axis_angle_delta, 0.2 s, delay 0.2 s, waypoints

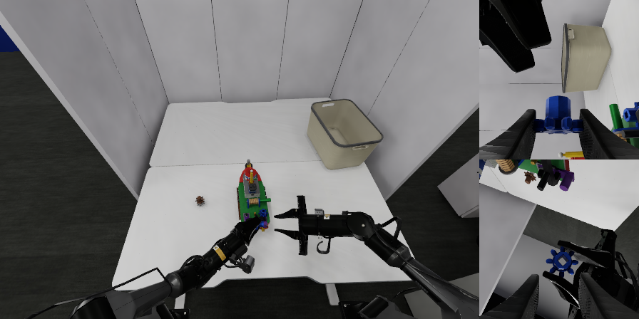R 227 -45 297, 28 83 -47, -92 8 -39, 33. L 239 24 271, 63 -78 -3, -2 3 -100, 35. Camera -45 70 929, 65 0 -76, -3 -100 -3

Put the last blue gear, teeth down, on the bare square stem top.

right position: -0.1 0.4 0.5; rotation: 0.76 0.46 0.47 1.8; gripper: 3.4
left position: 0.1 0.1 1.0; rotation: -0.84 -0.52 0.17 2.4; gripper: 0.0
